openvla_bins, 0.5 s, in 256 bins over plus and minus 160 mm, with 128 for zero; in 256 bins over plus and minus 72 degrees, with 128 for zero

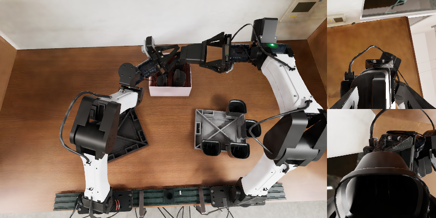R 137 -188 608, -96 -8 26, -13 98 -15, 76. L 46 -203 630, 87 -48 -13, -24 -17 -96, 45. Camera 794, -1 -37 -93

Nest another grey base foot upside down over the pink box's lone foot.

129 127 128 128 128 128 185 129 128 128 128 128 128 124
